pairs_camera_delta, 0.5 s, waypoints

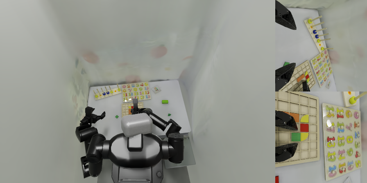R -22 185 1524, -3 -2 100, 100 -6 3, 36. L -334 163 1317, 25 -38 89, 95 26 -16, 92. Camera 1444, -1 -49 -87

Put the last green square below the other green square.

R: position x=+16 y=-6 z=-20 rotation rx=+0.3 ry=-0.7 rz=-1.6 grip=+1 | L: position x=+1 y=+0 z=+0 rotation rx=+0.1 ry=+0.2 rz=+0.0
